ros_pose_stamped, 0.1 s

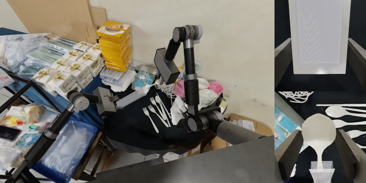R 571 -242 173, 13 3 -99, -98 -13 -13, 31. L 547 -5 43, 19 -61 -77, -98 -16 -12, 47. Base. Head -12 57. Camera 146 -19 723, 56 -13 -82, -21 -98 0
right_pose: {position: {x: 0.5710, y: -0.2424, z: 0.1729}, orientation: {x: -0.751, y: 0.657, z: -0.036, w: 0.054}}
right_gripper: {position: 0.0312}
left_pose: {position: {x: 0.5469, y: -0.0047, z: 0.0425}, orientation: {x: 0.703, y: -0.626, z: 0.290, w: 0.174}}
left_gripper: {position: 0.0465}
base: {forward: 0.0000, left: 0.0000, turn_left: 0.000}
head: {pan: -0.211, tilt: 0.994}

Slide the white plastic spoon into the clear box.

right_pose: {position: {x: 0.5679, y: -0.2171, z: 0.1600}, orientation: {x: -0.751, y: 0.657, z: -0.036, w: 0.054}}
right_gripper: {position: 0.0272}
left_pose: {position: {x: 0.5470, y: -0.0048, z: 0.0426}, orientation: {x: 0.703, y: -0.626, z: 0.290, w: 0.175}}
left_gripper: {position: 0.0445}
base: {forward: 0.0000, left: 0.0000, turn_left: 0.001}
